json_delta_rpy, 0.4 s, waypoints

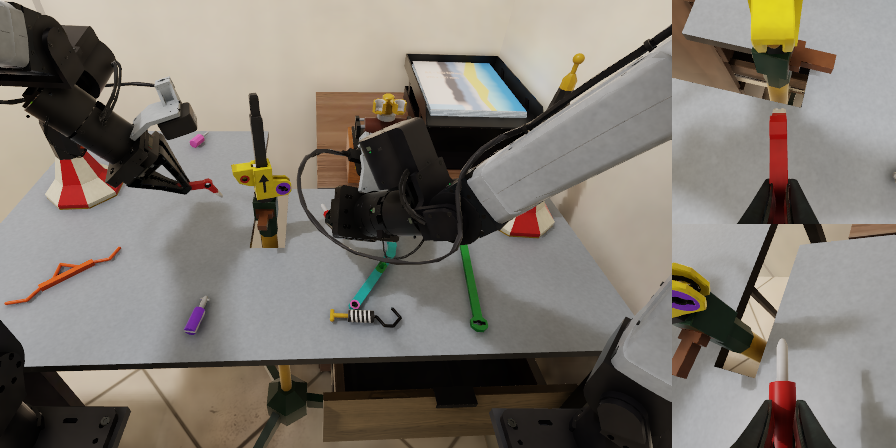R 294 -26 73, 61 53 -59, 33 -85 -41, 12. L 310 196 120, 17 -60 -78, -96 -29 1, 7. Camera -166 -14 465, 75 -2 -66, -1 -100 3

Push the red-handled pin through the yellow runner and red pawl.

{"right": {"position": {"x": -23.6, "y": 50.7, "z": 32.4}, "rotation": {"roll": 11.1, "pitch": 2.0, "yaw": -4.5}, "grip": 0.00}, "left": {"position": {"x": 6.5, "y": -12.2, "z": 2.6}, "rotation": {"roll": 0.4, "pitch": -0.3, "yaw": 0.0}, "grip": 0.00}}
